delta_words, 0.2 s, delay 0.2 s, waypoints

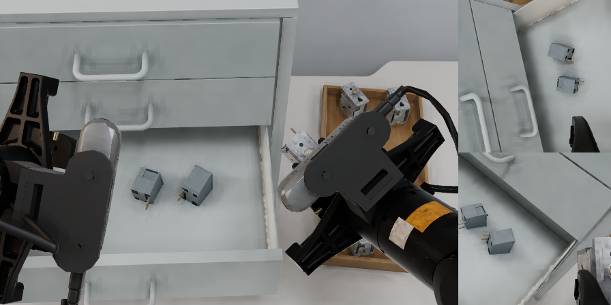R 85 518 377, -44 45 78, 72 -35 60, 26. L -112 469 315, 39 77 51, -17 60 -78, 32. Camera 765, 1 80 60, 100 -1 0

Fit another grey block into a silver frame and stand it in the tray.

R right 27 down 19 away 21 tipnear 7 cw 6 tipleft 2 close 26 L right 3 down 5 away 10 tipnear 2 ccw 7 tipright 3 open 1
